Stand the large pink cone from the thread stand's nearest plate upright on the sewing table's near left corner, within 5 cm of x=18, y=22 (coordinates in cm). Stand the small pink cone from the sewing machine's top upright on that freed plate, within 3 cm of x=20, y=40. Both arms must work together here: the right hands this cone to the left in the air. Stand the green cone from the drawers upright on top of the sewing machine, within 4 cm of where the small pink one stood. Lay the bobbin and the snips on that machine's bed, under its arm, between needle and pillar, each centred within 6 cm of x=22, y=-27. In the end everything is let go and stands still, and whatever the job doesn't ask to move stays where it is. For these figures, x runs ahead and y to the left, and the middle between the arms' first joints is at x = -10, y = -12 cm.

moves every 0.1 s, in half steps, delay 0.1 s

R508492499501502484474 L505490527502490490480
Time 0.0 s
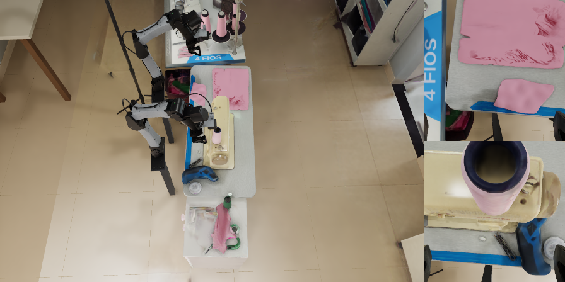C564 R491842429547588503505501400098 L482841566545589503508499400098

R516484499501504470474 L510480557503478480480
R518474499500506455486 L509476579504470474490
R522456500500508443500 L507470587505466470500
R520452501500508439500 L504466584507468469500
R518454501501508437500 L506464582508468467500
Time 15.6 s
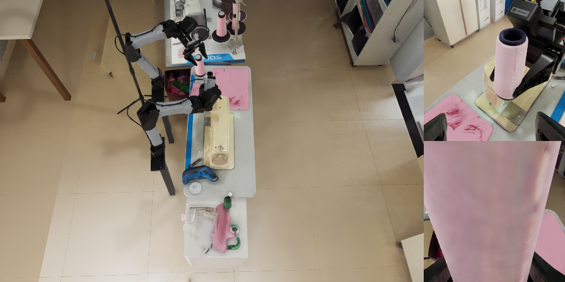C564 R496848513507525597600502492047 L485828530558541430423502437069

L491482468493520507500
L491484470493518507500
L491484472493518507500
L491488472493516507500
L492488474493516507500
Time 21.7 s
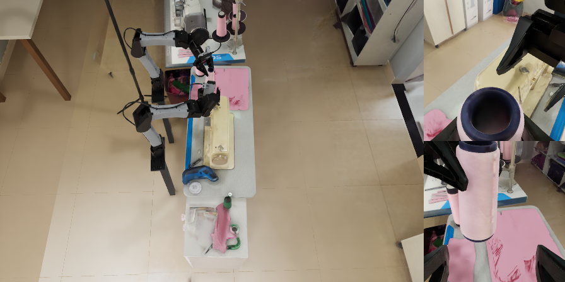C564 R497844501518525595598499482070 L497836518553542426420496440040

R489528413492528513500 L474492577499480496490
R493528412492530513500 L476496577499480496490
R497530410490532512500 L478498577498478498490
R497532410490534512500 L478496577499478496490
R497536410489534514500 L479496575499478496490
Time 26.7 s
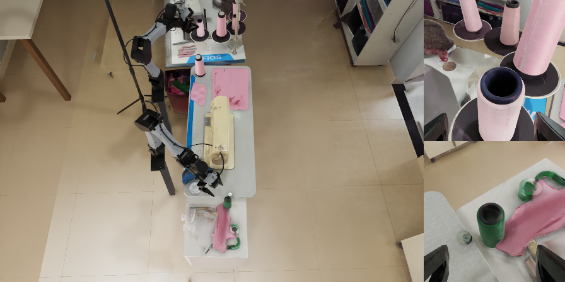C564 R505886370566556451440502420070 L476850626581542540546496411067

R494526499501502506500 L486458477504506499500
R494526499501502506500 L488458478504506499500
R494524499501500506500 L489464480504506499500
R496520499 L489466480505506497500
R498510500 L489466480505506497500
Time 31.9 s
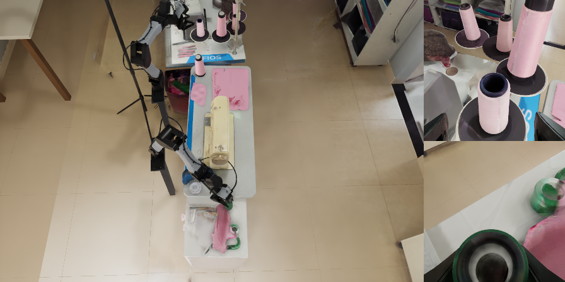C564 R521907359564558451439499420039 L470840622583540540544498410067

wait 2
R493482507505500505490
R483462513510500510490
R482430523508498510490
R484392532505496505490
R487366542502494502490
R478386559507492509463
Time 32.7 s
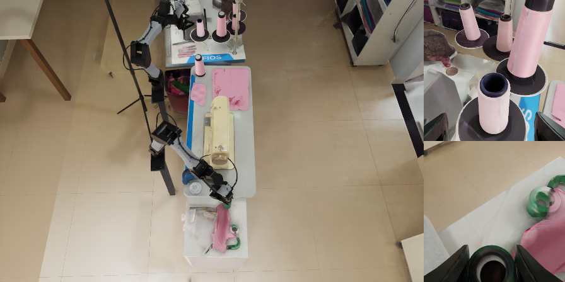C564 R521899360563561452439500421037 L470840622583540540544498410067

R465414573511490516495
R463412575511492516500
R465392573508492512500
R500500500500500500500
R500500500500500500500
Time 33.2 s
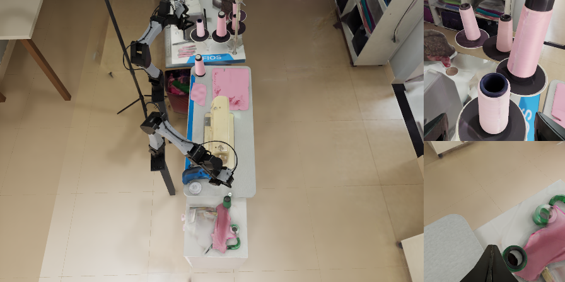C564 R521871371567560456445500417000 L470840622583540540544498410068

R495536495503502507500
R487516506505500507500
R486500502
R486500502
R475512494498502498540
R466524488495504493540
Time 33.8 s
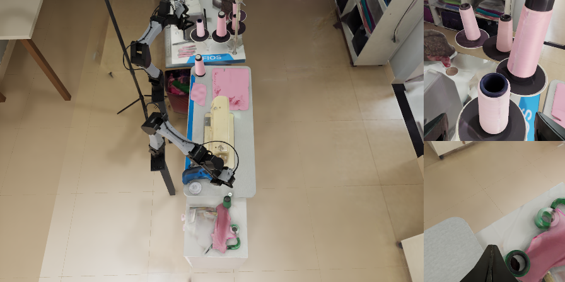C564 R522874370566560456445500417007 L470840622583540540544498410068

R457542490495506493540
R455540488495506493532
R475510490493502491525
R483500491492502488510
R485498491492500488500
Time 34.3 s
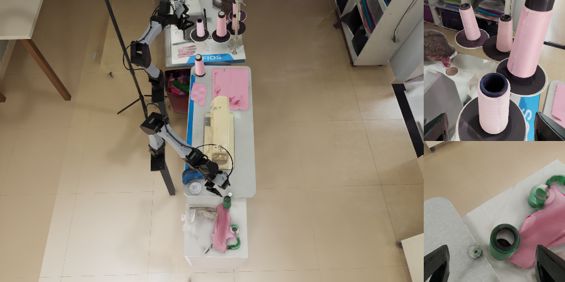C564 R515885369563562454441500419070 L470840622583540540544498410068

R485500495493500493500
R485506495495500495500
R489504494495500495500
R490504496
R490508496
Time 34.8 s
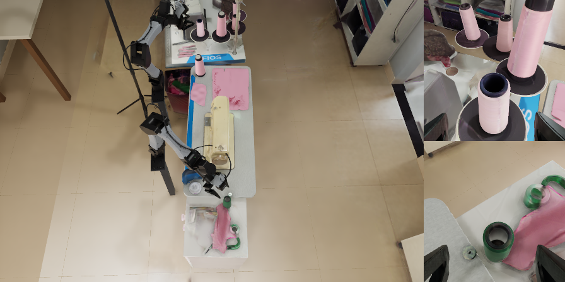C564 R513887368564560452440500420070 L470840622583540540544498410068

R490512496
R490514498
R490518500500500500500
R492520501
R492524501
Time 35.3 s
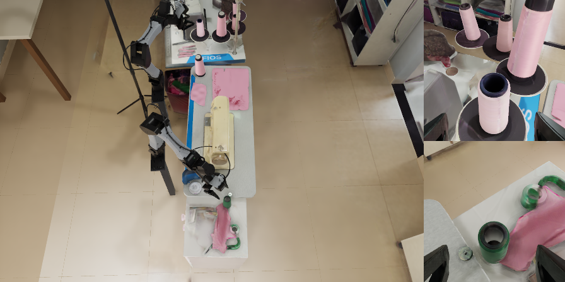C564 R512888367564558450439500421070 L470840622583540540544498410068

R490530500
R488530500
R490524500
R491518503
R493514503
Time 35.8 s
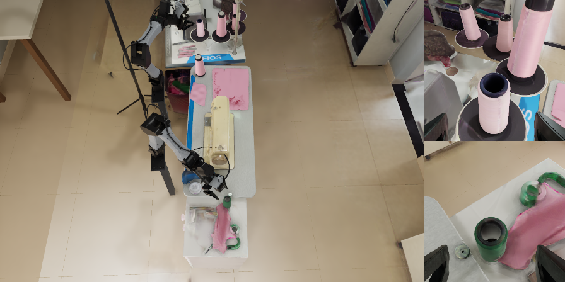C564 R511890367564558450438500421070 L470840622583540540544498410068

R493516503
R493516503
R493516503
R495514503
R497510504
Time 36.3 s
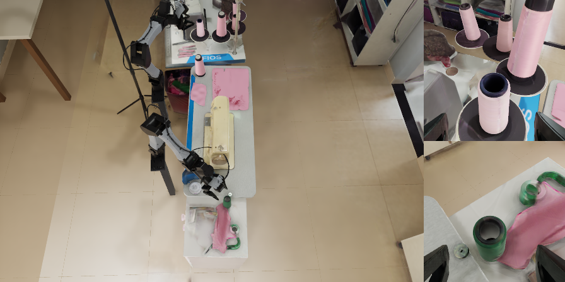C564 R511891367564558450438500421070 L470840622583540540544498410068

R500504502
hold
hold
hold
hold
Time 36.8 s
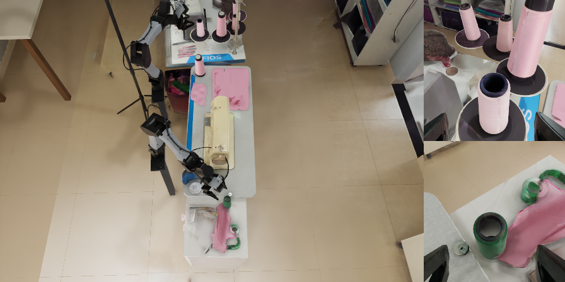C564 R511892367565558451439500421070 L470840622583540540544498410068

R514516492498502498500
R527530482497502495500
R532548479
R530544479498502498500
R523514482497502495500
R526500478495502493500
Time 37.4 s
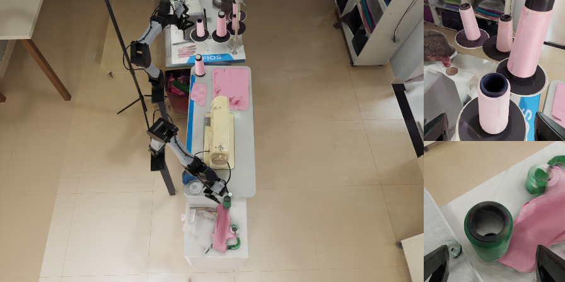C564 R513903365563561452439500421070 L470840622583540540544498410068

R530494477495502493500
R528492478495502495500
R523496482
R521496483
R521492483497502495500
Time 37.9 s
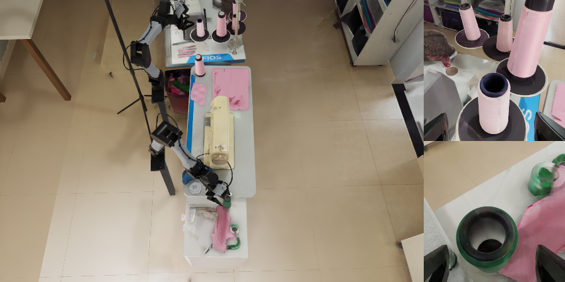C564 R516906363563561452439500421070 L470840622583540540544498410068

R519494485
R519492485
R521492483
R521492481
R519494483
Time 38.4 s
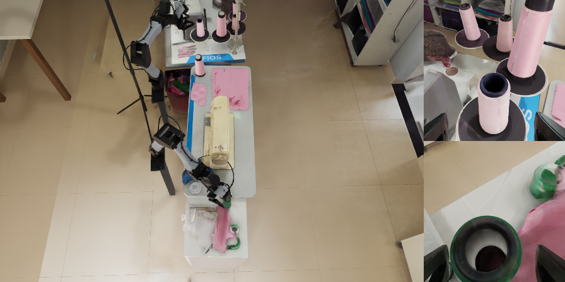C564 R518908362563560452439500421070 L470840622583540540544498410068

R519494485
R517492487498502498460
R512488488498502498460
R512486490496502497460
R510488492498502498461
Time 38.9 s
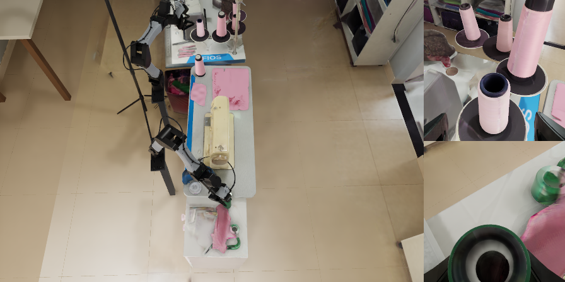C564 R519909360564560452439500420040 L470840622583540540544498410068

R510488492498502498461
R508488491498502498461
R507488493
R503494496
hold
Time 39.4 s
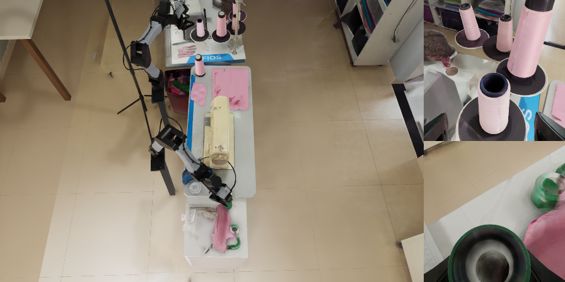C564 R520907360564559451439500420040 L470840622583540540544498410068

hold
hold
hold
hold
hold
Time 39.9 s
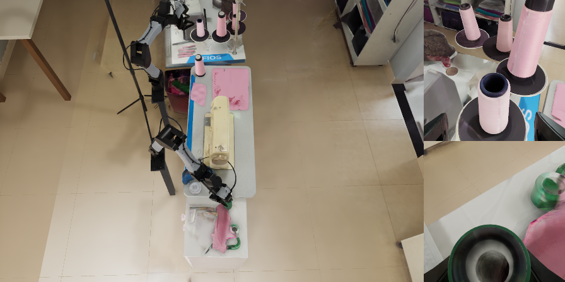C564 R520908360564559451439500420040 L470840622583540540544498410068

R493480505503502505490
R486460510508502510490
R483428513507500509490
R487392514
R490372525500498500490
R488376536502496502490
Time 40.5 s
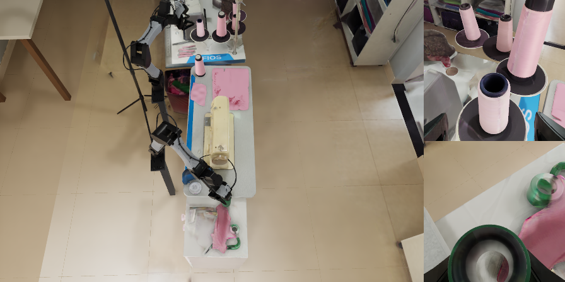C564 R519899361561564453439500421040 L470840622583540540544498410068

R482382556503492505490
R478386569505490507490
R476382577503490507490
R476376579503490505490
R478374577502488502490
